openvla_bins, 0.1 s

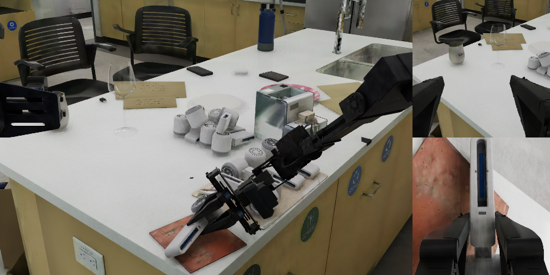R -20 180 891, -81 58 1, -58 -81 -11, 21. L -252 -66 585, -11 -43 89, 99 0 12, 63. Camera 577, 0 -91 -42

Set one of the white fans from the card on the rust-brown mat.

128 128 128 128 128 128 0 128 128 128 128 128 128 255
